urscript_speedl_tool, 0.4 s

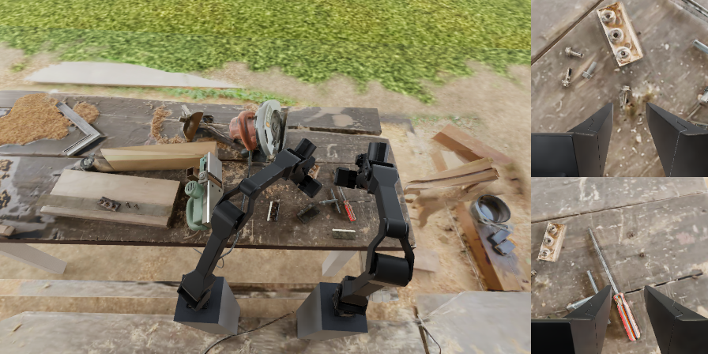R 331 830 499, 9 88 46, 98 1 -21, 30. L 140 908 551, 29 92 27, 71 -2 -71, 30. Camera 965, 1 85 53, 100 -1 0

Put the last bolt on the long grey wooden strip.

speedl(in_tool([0.000, 0.000, 0.000, 0.00, 0.00, 0.01]), a=5) # right
rq_move(163) # right
speedl(in_tool([-0.003, -0.002, 0.051, 0.00, 0.00, 0.00]), a=5) # left
rq_move(167) # left
